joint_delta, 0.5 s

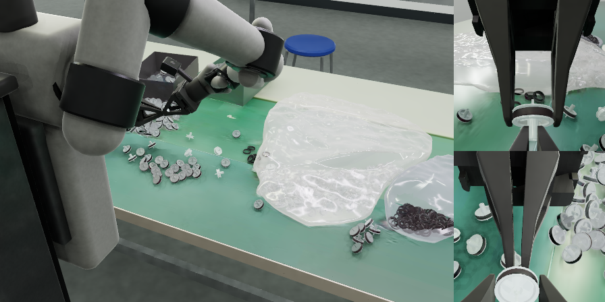R joints -57 19 -75 -65 33 -7 -53, 458 73 123, -18 77 -62, 97 23 0, 24. L joints -16 43 -43 -72 51 -41 -63, 452 97 111, 24 -97 7, -97 -24 0, 4. Camera -441 -506 692, 76 34 -55, 41 -91 0

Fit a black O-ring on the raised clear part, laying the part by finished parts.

R500499501501500498496519 L501498503501501498495496
